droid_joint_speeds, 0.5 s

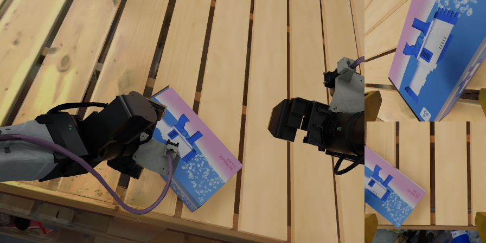R joints -12 78 98 -83 -7 -11, 281 -288 299, 46 3 -89, 2 -100 -2, 94. L joints -48 86 50 -7 -3 58, 279 -50 122, 53 -51 -68, -76 7 -65, 94. Camera 1 -5 709, 49 -15 -86, 16 -95 26

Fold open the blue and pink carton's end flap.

[0.20, 0.09, -0.07, 0.06, -0.06, 0.26, 0.22, 0.13, 0.16, 0.43, -0.52, 0.09, -0.55, 0.12]
